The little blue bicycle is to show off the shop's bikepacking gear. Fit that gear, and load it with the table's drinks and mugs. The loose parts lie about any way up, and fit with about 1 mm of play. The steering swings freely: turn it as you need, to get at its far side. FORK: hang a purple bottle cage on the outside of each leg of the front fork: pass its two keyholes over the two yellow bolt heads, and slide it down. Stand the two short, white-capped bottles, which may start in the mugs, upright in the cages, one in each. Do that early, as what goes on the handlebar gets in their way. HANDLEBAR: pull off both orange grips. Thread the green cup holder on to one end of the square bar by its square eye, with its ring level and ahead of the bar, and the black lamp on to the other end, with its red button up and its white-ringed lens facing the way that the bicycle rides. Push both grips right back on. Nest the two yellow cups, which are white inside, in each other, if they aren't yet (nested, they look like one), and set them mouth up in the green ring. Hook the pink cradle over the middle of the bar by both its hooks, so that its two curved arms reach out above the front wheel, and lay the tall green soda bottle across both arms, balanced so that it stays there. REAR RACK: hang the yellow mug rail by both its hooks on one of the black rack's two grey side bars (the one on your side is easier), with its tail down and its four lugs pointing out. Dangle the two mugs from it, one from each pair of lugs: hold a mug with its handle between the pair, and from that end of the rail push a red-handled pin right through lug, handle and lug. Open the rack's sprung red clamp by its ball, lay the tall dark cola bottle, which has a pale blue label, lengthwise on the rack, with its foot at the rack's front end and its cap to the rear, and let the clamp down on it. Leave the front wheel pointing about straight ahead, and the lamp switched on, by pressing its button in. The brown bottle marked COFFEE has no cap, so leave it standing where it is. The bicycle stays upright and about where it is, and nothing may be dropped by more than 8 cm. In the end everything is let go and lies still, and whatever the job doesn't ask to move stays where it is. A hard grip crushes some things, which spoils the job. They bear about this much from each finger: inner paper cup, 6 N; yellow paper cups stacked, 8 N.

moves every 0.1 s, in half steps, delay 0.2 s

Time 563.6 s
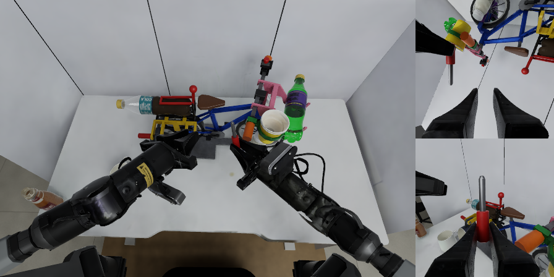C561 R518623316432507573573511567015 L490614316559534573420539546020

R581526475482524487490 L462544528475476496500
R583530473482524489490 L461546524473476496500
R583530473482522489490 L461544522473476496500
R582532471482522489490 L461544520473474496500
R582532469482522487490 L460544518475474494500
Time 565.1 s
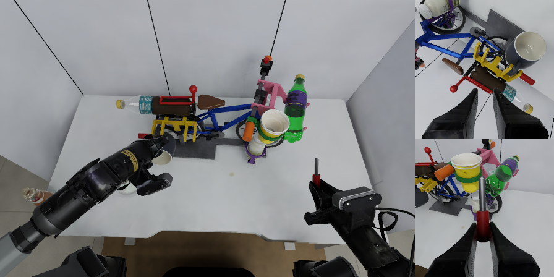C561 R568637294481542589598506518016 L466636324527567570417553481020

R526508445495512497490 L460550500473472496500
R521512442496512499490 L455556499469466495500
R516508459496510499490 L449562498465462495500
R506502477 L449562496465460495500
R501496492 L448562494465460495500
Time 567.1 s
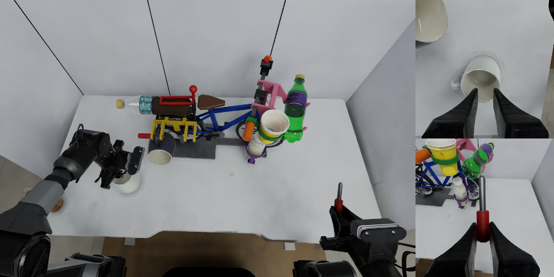C561 R574639282493546589600503506016 L430676320497600505487504401020

L483526484483482497500
L488520488487486496500
L490518487488486498500
L490518487488486498500
L488518486487486496500
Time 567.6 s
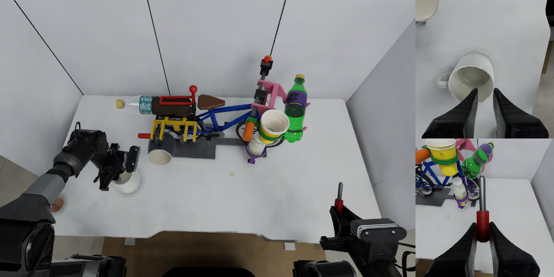C561 R574639282493546589600503506016 L427680318499600497496497400020

L488518486487486496500
L492514487490488498500
L494510491492492499500
L497508492494494499500
L497508492494496499500
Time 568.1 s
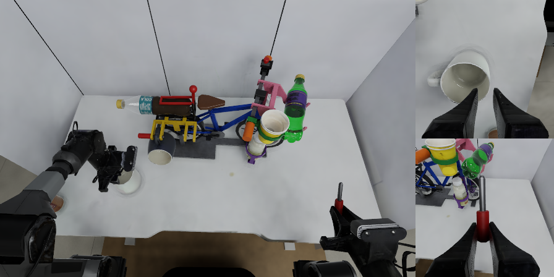C561 R574639282493546589600503506016 L426682317501600493502493400020

L497508494494496499500
L497508494494496499500
L497506496
L500502498
L500500498
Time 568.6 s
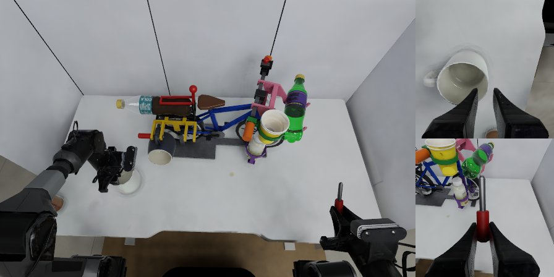C561 R574639282493546589600503506016 L425683316501600490504490401020

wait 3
L500514500
L500530498
L500540498
L501538504
L501532506504502499500
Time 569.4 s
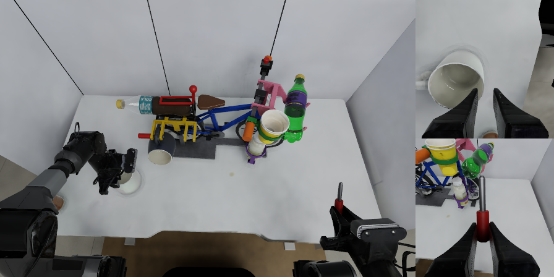C561 R574639282493546589600503506016 L425686314501599487504487401020

L501522508
L501518506
L501518506
L501520506
L501520506
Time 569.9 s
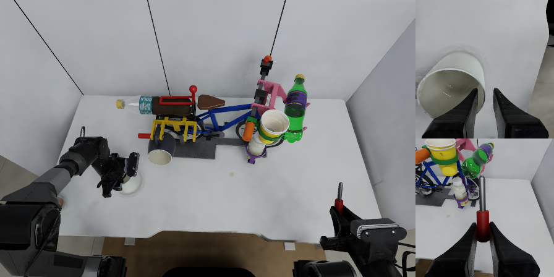C561 R574639282493546589600503506016 L425691314501599487504487401020

L499520506
L499516506
L501510508
L501504508
L501502508
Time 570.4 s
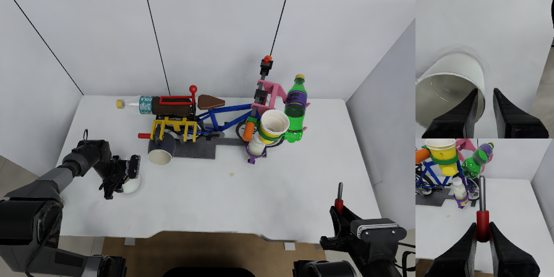C561 R574639282493546589600503506016 L425694314501599487505487401020

L501502508
L501502508
L501502506
L501502504500502500479
L500502500500502500480
L500500500500502500493
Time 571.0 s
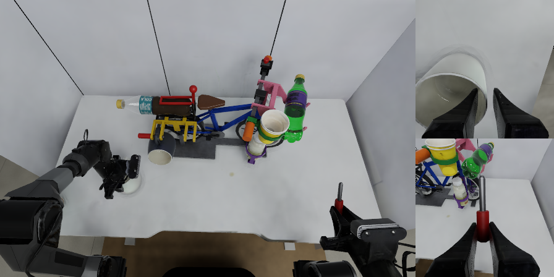C561 R574639282493546589600503506016 L425694314501599489505489401008

hold
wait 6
R502480510501498496490 L500478500
R503460520503498493490 L500456498
R496438539506490487490 L511438494502500500496
R486424555507484483490 L524422496508498497496
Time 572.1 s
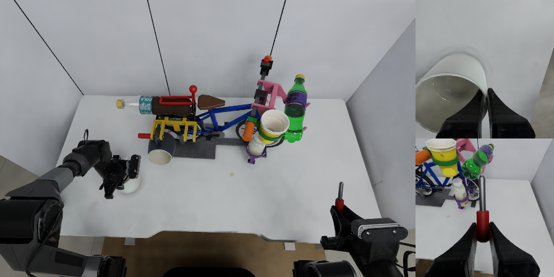C561 R574636283493545589600502507016 L425694314501599487503487401005

R471428563507476481490 L545432487513498494496
R462438565507470479490 L561446474513498492496
R460454555503472483490 L560462470511498492496
R452466554503470483490 L560474458511498490496
R446474555501470482490 L561482450513500490496
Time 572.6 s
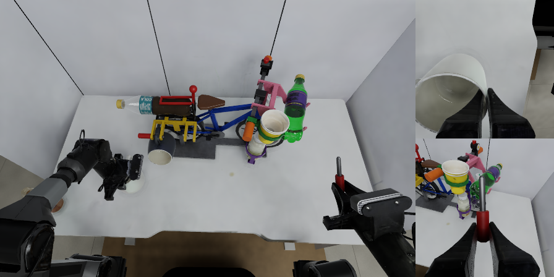C561 R569623294484544589597490522016 L433684309504600491500491400005

R453480548501474484490 L554484459513500490496
R447486547503472483490 L555490463517500489496
R439488548505468481490 L557494463522500486496
R447490539504474485490 L548494472522500486496
R439496536504472485490 L547498476524502484496
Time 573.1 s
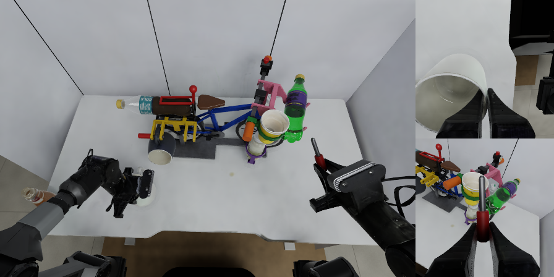C561 R559619303473546584589478541016 L443684297509599495494496400005

R431502539501470484490 L549502478525504482496
R439504534502474486490 L544500485526502484496
R437508534503474483490 L543500493525502482496
R430512533505474483490 L544500499527504480496
R434512533505476483490 L543496505527504480496
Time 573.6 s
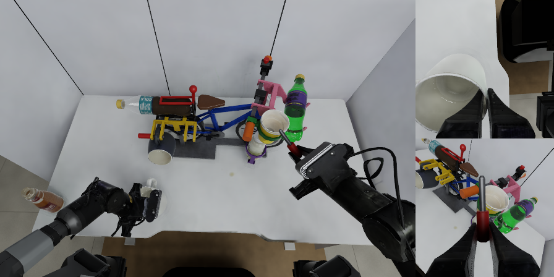C561 R546620310462550578576469557016 L450687289516599504488506401005

R432514531507476483490 L544494511527506478496
R426516532509474482490 L547490515527506478496
R426516530509474482490 L549488517527506478496
R424518530511476482490 L552484520527508476496
R421518529513476482490 L554482524526508474496
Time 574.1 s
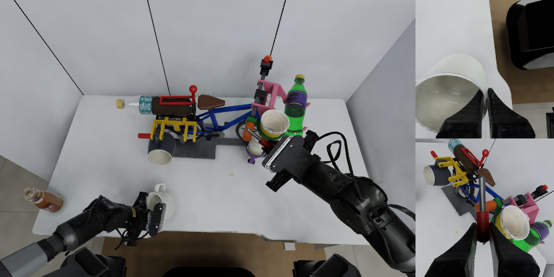C561 R531624316455553572560459569016 L456691286525596514481519404005

R423516526516478483490 L555480526526508474496
R421516527518480485490 L560476531528508473496
R419518527518480485490 L562474535530508475496
R423518524518482487490 L562474535529508475496
R427526526518482483490 L567470542530506475496
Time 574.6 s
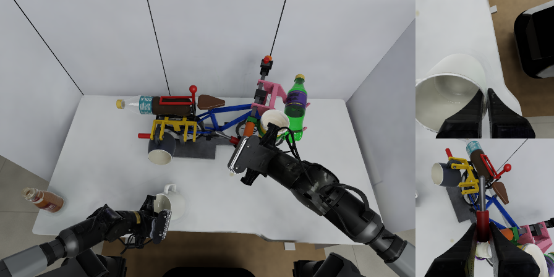C561 R517629321451554569543446573016 L463691286536591521477531408005

R429536527519482481490 L572468547532506475496
R439536524517486481490 L570466548530506475496
R454548528513490478490 L574466557532502475496
R469558533510494474490 L577466567534500474496
R480554529508496476490 L573462565533498477496
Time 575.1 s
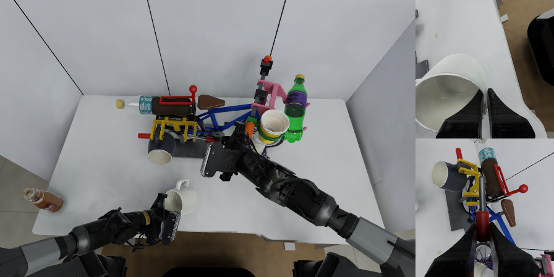C561 R502638327451553569524432569016 L473692291546583531474546415005

R495558531504500477490 L575460577535492478496
R506560536503502477490 L575462589539486480496
R513558534501504480490 L568470601542480483496
R519550533499508482490 L559474604543474487496
R523540529498508488490 L547474596541474490496
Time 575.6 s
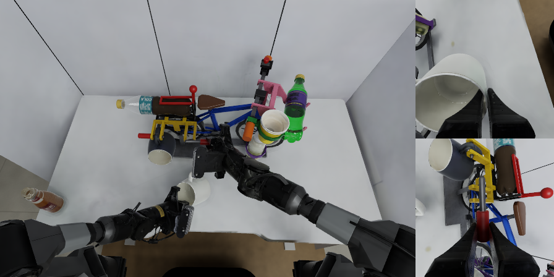C561 R500650333460559570509426567016 L483695301548576545478560423005

R526534524496510490490 L536474587537474492496
R526528522497510492490 L528472577535474492496
R525530520496508490490 L523472571533476493496
R527528520496508490490 L520470564533476493496
R527526518497510492490 L516468560533478493496
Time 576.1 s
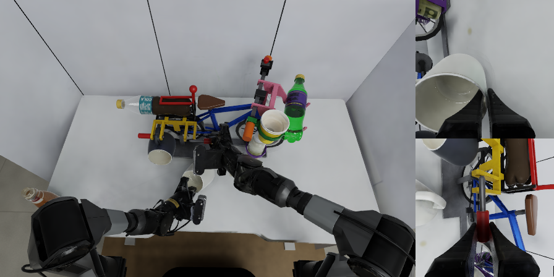C561 R502656337466562571507426567016 L486699313537569561484570430005

R527524518497510492490 L515466554533478493496
R527526516495510493490 L512464551533478493496
R529526516495510493490 L511462545533480493496
R529524518495508493490 L506462540531480493496
R522518513497506494490 L505460534531482493496
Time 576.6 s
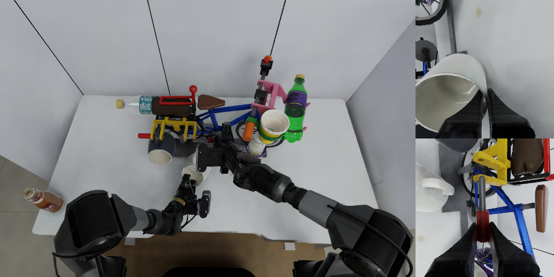C561 R506661340472565571506428569016 L486702320524561575489579439005

R515512508497506496490 L505460530529484493496
R511508504 L506458525529486493496
R510506502 L508454523529486493496
R510504502 L507452519531486493496
R510504502 L504450515534486495496
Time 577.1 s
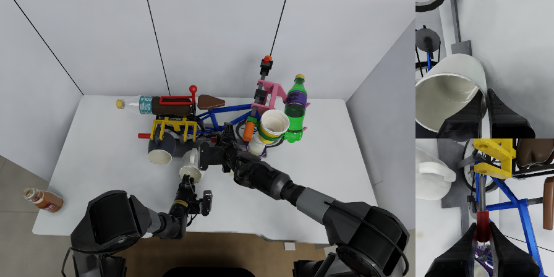C561 R507663341474566571506428569016 L483703322514555583490584446005

R509502503 L504448510531488493496
R507502503 L505446505529490493496
R504502501 L507446503529492493496
L509450507525494492496
L510454511521494491496
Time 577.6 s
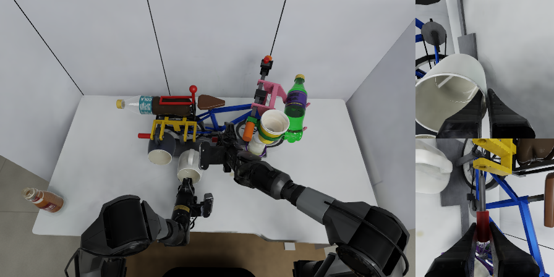C561 R508663341476566571507428569016 L482701320508546588489588455005

L510456515519496489496
L512458514519498489496
L514458514519498489496
L514458514516498487496
L512464512515498490496
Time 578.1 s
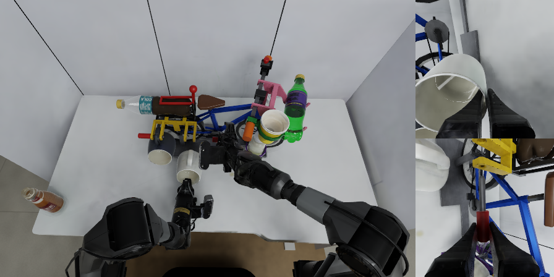C561 R508663341476566571507428569016 L481700320506543590489590457005

L509472509511498492496
L507480505507500495496
L505486503
L501490504
L500492502
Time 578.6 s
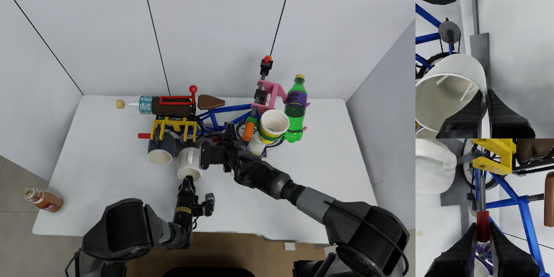C561 R508663341476566571507428569016 L483697321507539592493592461005

L498492502
L498492502
L499492504
L499492504
L498494502
L496494503
L497492505
L497492505
L498492502
L496494503
L497494505
L498492502
L496494503
L496494503
L499490506504498497496
L501488508
L500484510503498495496
L500480514505498495496
L502482512504498497496
L500484514
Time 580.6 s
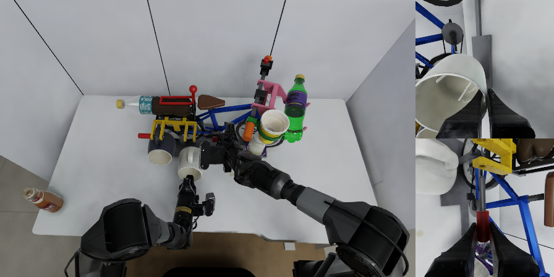C561 R508663341476566571507428569016 L484695322508538592495592462005

L501484518
L501486516
L502488516
L504488515
L506490513
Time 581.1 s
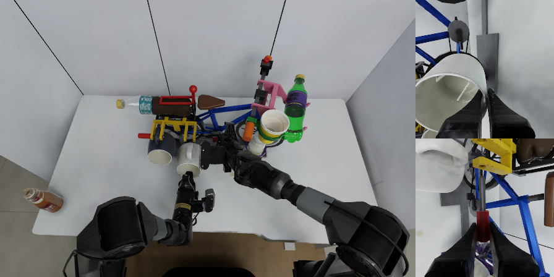C561 R508663341476566571507428569016 L483693324507537593496593464005

L506492513
L508494513
L508496511
L510496511
L510498511
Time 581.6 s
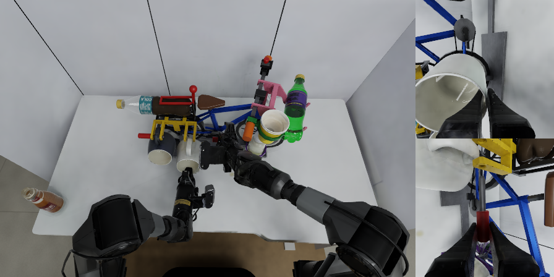C561 R508663341476566571507428569016 L483690327506535594496594466005

L509500509494502499496
L511502508494504499496
L512502510492504499496
L511502508491504497496
L513504508491504497496
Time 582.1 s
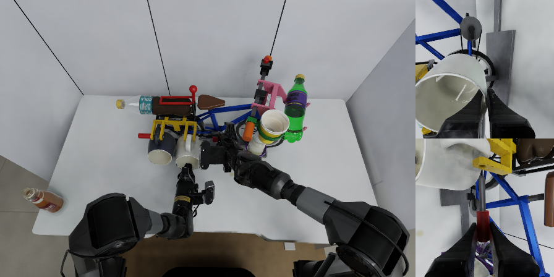C561 R508663341476566571507428570016 L483687329505533594496594467005

L513506508490504498496
L513506506490504498496
L513510504488504498496
L512516500487504496496
L514518500487504496496
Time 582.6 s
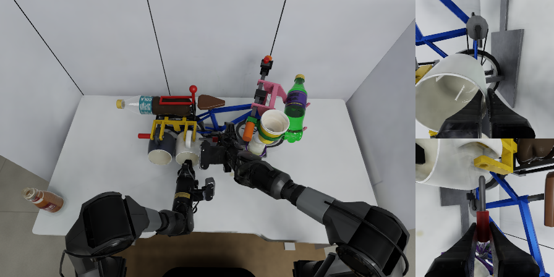C561 R508663341476566571507428570016 L483685331505531595495595469005

L514518498487504496496
L514518498487504496496
L514520496485506496496
L511522494485506496496
L513526492486506498496
